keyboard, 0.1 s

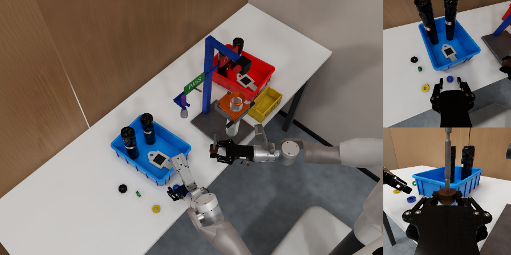R 78 1104 621, -100 1 4, 4 0 100, 30. L -45 1132 503, -37 71 60, 85 0 53, 47. Camera 1183, 0 84 55, 100 0 0

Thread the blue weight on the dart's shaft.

R> x30 L> f7 w3
